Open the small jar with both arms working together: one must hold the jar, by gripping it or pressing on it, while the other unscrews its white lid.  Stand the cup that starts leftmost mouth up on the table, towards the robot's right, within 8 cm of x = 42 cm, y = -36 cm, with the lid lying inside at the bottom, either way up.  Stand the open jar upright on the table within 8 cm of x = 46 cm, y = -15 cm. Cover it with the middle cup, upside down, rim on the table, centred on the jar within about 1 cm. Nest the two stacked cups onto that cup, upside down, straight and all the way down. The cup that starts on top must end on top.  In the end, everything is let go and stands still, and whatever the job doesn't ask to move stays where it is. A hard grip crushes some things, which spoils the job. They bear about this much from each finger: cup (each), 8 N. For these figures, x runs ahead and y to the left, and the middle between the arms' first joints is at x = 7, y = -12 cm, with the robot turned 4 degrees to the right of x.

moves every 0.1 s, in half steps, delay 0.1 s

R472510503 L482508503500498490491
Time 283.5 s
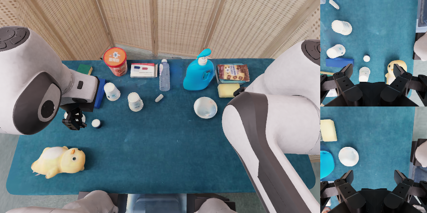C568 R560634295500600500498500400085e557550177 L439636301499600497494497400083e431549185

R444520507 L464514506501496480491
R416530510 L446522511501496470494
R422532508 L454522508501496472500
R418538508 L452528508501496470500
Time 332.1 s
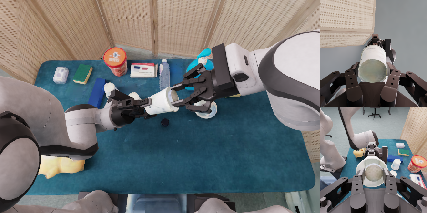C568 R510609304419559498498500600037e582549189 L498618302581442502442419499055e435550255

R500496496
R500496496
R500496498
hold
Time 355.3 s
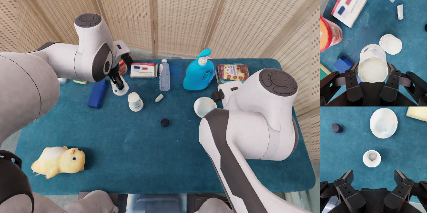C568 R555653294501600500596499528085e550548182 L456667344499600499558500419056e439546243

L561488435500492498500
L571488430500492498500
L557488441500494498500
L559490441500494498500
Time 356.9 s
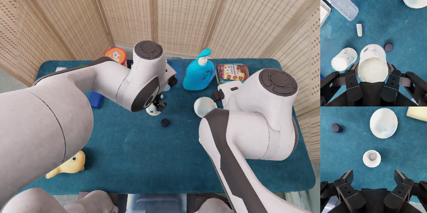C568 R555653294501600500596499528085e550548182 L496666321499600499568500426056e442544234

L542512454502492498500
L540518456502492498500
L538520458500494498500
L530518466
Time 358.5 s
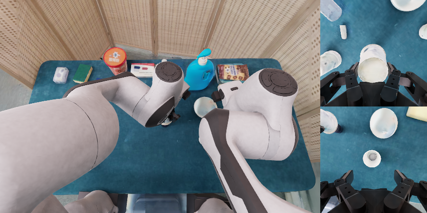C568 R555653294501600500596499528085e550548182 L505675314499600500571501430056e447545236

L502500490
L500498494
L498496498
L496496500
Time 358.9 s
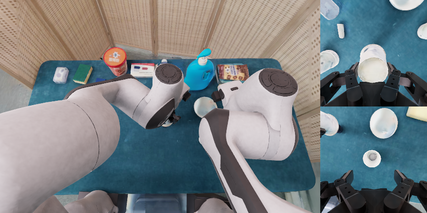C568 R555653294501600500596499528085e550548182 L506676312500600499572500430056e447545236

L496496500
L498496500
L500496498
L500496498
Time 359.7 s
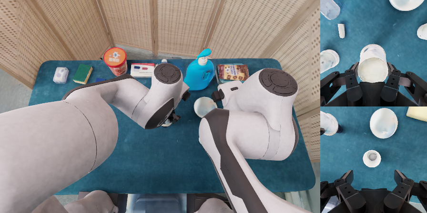C568 R555653294501600500596499528085e550548182 L505675312500600500572499430056e447545237

hold
L502530502
L502558506
L504572508
L504582508
L506578510
L508570510
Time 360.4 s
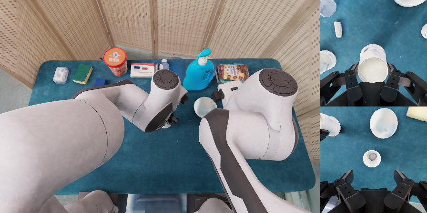C568 R555653294501600500596499528085e550548182 L505684312501600500572499431056e450546240

L508558510
L508548510
L506538510
L506534510
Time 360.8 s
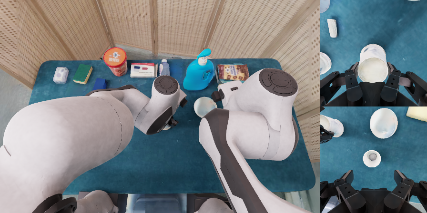C568 R555653294501600500596499528085e550548182 L505690312500600500572499431056e453548244

L504532508
L504532506
L502534504
L502530504
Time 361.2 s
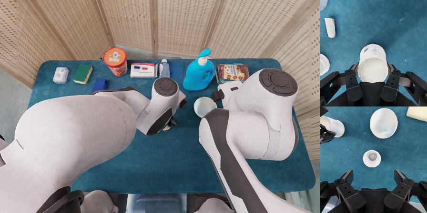C568 R555653294501600500596499528085e550548182 L505693312500600500572499431056e455549245

L504524504
L504520506
L506516506
L506514508
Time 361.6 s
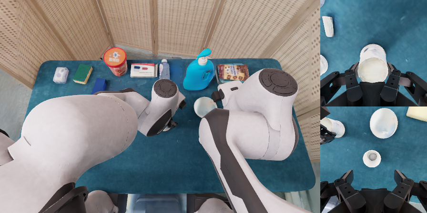C568 R555653294501600500596499528085e550548182 L505694311500600500572499431056e455550246

L506514506
L504514506
L504510506
L504506508
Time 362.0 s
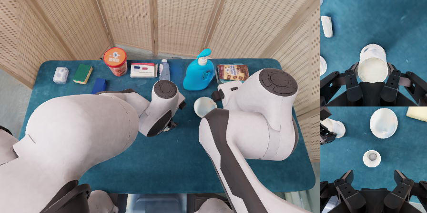C568 R555653294501600500596499528085e550548182 L505696311500600499572499430056e456550247

L504500508
L504498506
hold
hold
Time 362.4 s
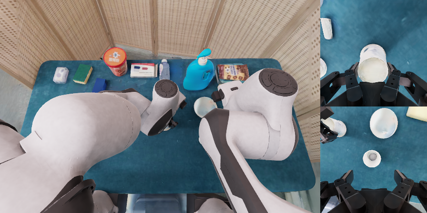C568 R555653294501600500596499528085e550548182 L506696313501600500572499430056e457551248

hold
L498498496
L498498496
L498498496
L498498496
L498498496
L498498496
L498498496
L498498496
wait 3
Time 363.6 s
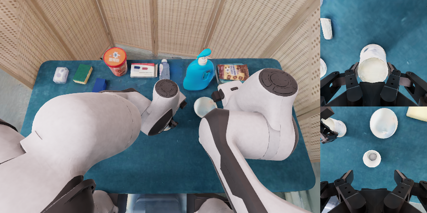C568 R555653294501600500596499528085e550548182 L505696312500600499572499430056e457551248

L498498498500498500516
L500498500500498500516
L500498500500498500512
L500498500502498500505
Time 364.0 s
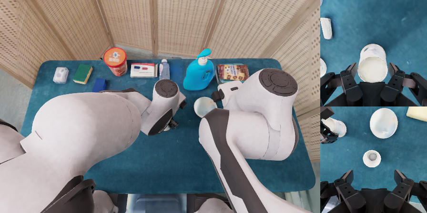C568 R555653294501600500596499528085e550548182 L505696312500600499572499430072e457551248

hold
hold
hold
hold
hold
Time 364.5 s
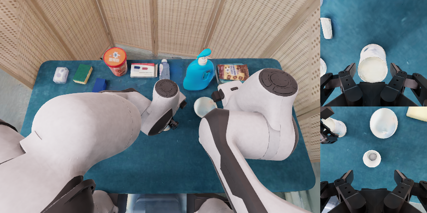C568 R555653294501600500596499528085e550548182 L505696312500600499572499431072e457551248

hold
hold
L498492498
L500484500
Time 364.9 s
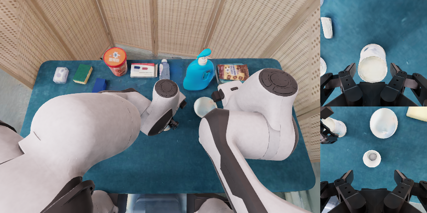C568 R555653294501600500596499528085e550548182 L506695312501600500573499431072e456550247

L498458502
L498432502
L484410507500488502500
L471394515498474502500
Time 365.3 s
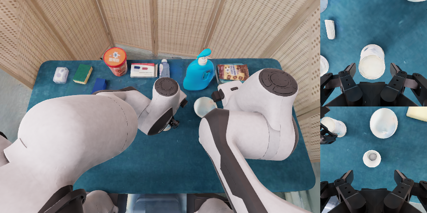C568 R555653294501600500596499528085e550548182 L506689312501600500574499432072e453548244

L448412533498464504500
L428434546500460504500
L436464543500470504500
L430482547498470504500
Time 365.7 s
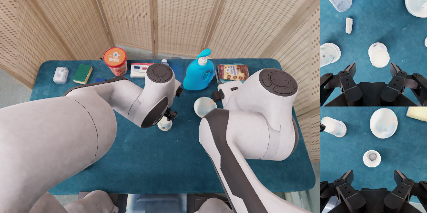C568 R555653294501600500596499528085e550548182 L499677317502600501585499447072e446545238

L426492550498468504500
L436494545498470504500
L430492551498468504500
L429488558498466504500
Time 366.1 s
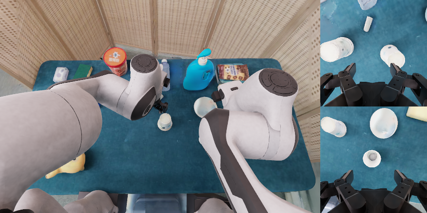C568 R555653294501600500596499528085e550548182 L488676324502600501593499464072e444545238

L437488553498470504500
L433490557498468504500
L429492560496466504500
L439494553496472504500
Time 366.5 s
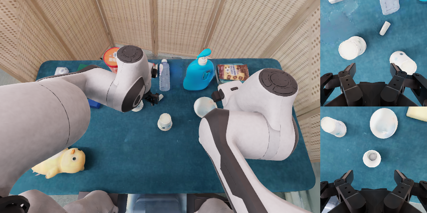C568 R555653294501600500596499528085e550548182 L480674329502600501598498478072e442545239

L442508551496472504500
L452522546496474504500
L458532542496476504500
L466536542496478504500
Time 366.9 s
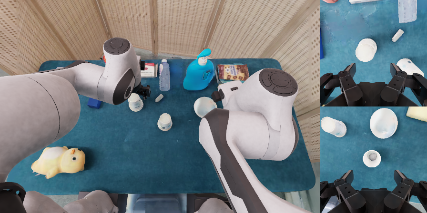C568 R555653294501600500596499528085e550548182 L472674334501600501600499492072e441545240

L478530537498484502500
L488530533498490502500
L495530528500492500500
L499532526500494500500
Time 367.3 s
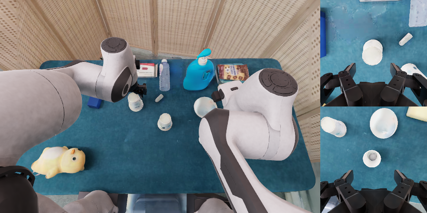C568 R555653294501600500596499528085e550548182 L469677336500600500600500499072e442546244

L499534524500494500500
L499534524
L499534524500494500500
L499530524
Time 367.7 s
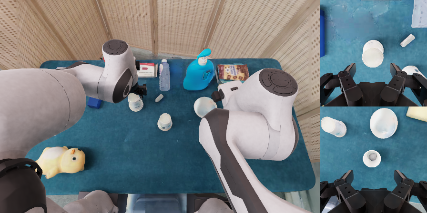C568 R555653294501600500596499528085e550548182 L468680336500600500600500500072e443547245

L499524524
L501520522
L501516522
L501514522
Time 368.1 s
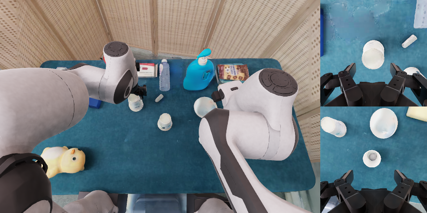C568 R555653294501600500596499528085e550548182 L468682336499600499600501501072e444547247

L501512522
L501512522
L499512520
L499510516
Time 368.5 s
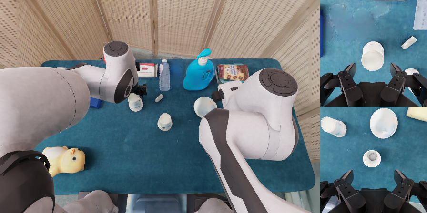C568 R555653294501600500596499528085e550548182 L468682338500600500600500503072e445548248

L500508510
L500502504
hold
L500496496
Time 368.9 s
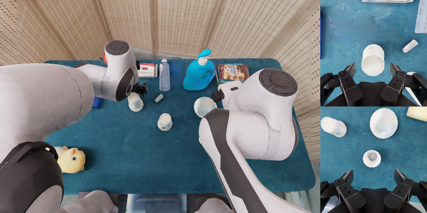C568 R555653294501600500596499528085e550548182 L468684339499600500600501503072e446549250

L500496496
L500496496
L502496496
L502496496
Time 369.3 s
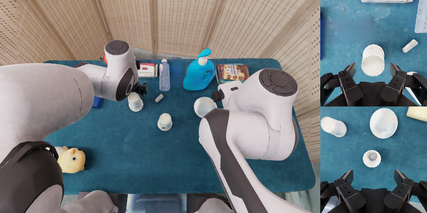C568 R555653294501600500596499528085e550548182 L468684339500600500600500502072e446549250

L502496496
L500496496
L500496496
L500496496
L500496496
L500498494
L500498494
L498500494
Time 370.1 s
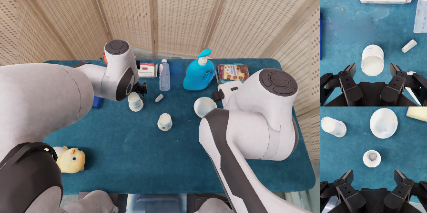C568 R555653294501600500596499528085e550548182 L469683339500600500600500502072e446549249

L498500494
hold
hold
hold
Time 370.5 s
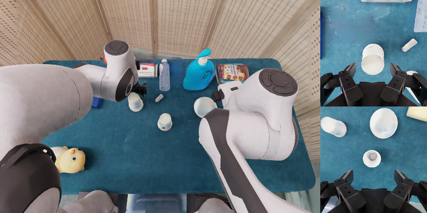C568 R555653294501600500596499528085e550548182 L468683339500600500600500502072e445549249

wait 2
L500506504
L500512506
L500518506
L500518508
L500524510
L501528512
L503532514
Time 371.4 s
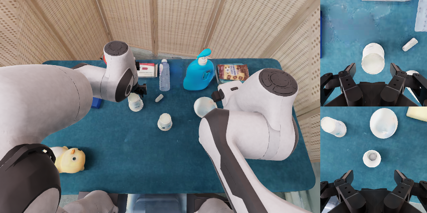C568 R555653294501600500596499528085e550548182 L468684338500600499600500503072e445549249

L503534516
L503536516502500500484
L503536516502500500484
L503530514502502500487
